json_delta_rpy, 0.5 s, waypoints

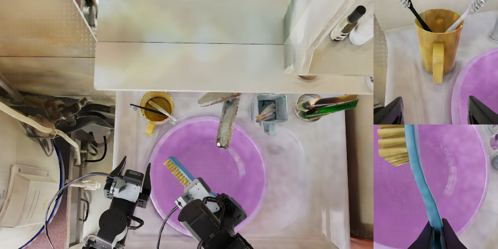R 288 -64 150, 51 -1 -86, 61 -71 36, 7. L 367 129 109, 92 -21 -32, -25 -97 -7, 57. Camera 290 -2 1139, 17 1 -99, 1 -100 -1

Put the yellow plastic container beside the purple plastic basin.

{"right": {"position": {"x": -13.9, "y": -47.0, "z": -54.3}, "rotation": {"roll": 18.3, "pitch": 9.6, "yaw": -6.3}, "grip": 0.00}, "left": {"position": {"x": -0.1, "y": 0.1, "z": -0.1}, "rotation": {"roll": 0.0, "pitch": 0.1, "yaw": 0.0}, "grip": 0.59}}
